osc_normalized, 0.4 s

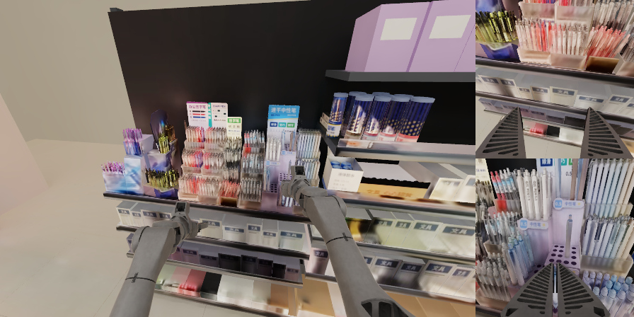R 657 -207 183, 92 0 -39, 0 -100 0, 4. L 533 221 44, 77 -1 -64, -1 -100 0, 119. Base. Camera -108 23 678, 90 -1 -44, -1 -100 -1

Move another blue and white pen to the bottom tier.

[-0.002, -0.017, -0.094, 0.000, -0.008, 0.000, 0.99, 0.000, 0.000, 0.000, 0.000, 0.000, 0.000, -0.98, 0.000, 0.000, 0.000]
